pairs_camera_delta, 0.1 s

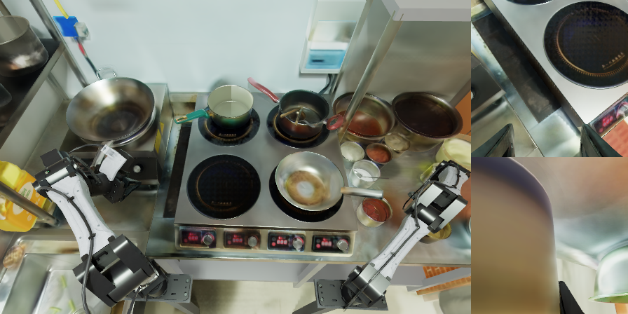R 798 240 1025, 35 85 39, 79 -49 36, 10. L -307 66 779, 44 -5 90, 79 49 -36, 47. Camera 1083, -1 -57 -82

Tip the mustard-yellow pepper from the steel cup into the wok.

R: position x=-9 y=-26 z=-23 rotation rx=+5.6 ry=+0.9 rz=+0.5 grip=-10 | L: position x=+0 y=+0 z=+0 grip=-1
